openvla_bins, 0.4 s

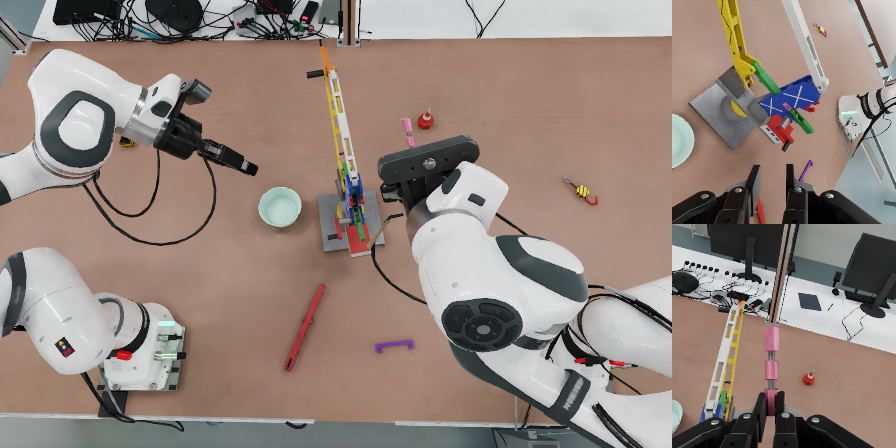R 131 -104 659, -1 -58 82, 96 -24 -16, 13. L -173 -109 793, 74 34 58, 54 20 -82, 24. Camera 1060, -3 -38 -93

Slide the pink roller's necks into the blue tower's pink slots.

111 147 171 150 166 35 0 128 128 128 128 128 128 71
